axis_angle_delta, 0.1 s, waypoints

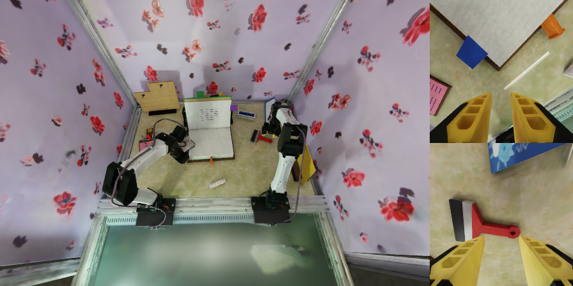R 417 -362 51, 1 0 -100, -20 -98 0, 52. L 235 167 114, 13 -13 -98, -68 -73 1, 26. Camera -167 -2 963, 50 -1 -86, -2 -100 0

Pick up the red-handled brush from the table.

right position: -1.0 -0.2 1.0; rotation: 0.00 0.07 -1.00 15.6; gripper: 5.3
left position: -0.2 0.0 -0.1; rotation: 0.52 0.36 0.77 0.7
